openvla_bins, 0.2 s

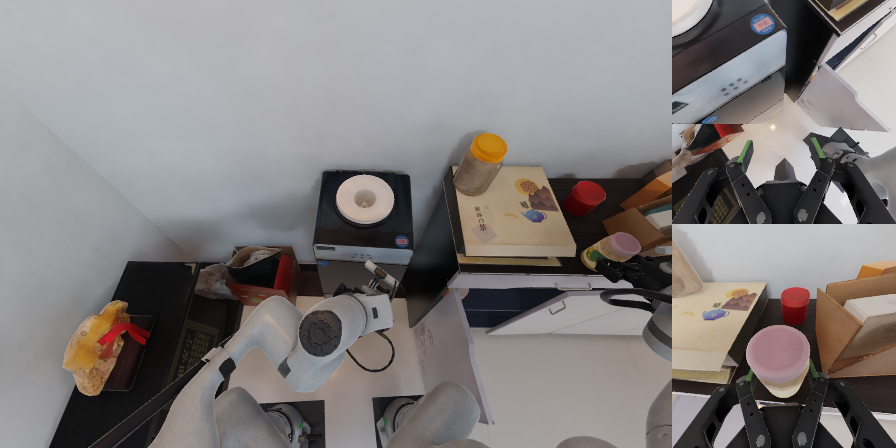R 744 78 811, -6 -50 86, 100 -9 2, 72. L 87 207 777, 33 11 94, 79 51 -34, 86. Camera 1305, -4 -51 -86

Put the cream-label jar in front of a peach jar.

129 140 112 128 128 128 91 128 128 128 128 128 128 255
